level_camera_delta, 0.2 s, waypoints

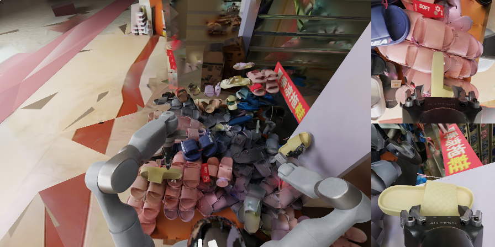R 723 904 671, 61 23 76, 37 -93 -2, 82. L -87 865 518, -4 99 -9, 10 -9 -99, 64. Camera 1263, 1 72 69, 100 -1 0

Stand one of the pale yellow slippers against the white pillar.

R501505500500500500460 L500500500
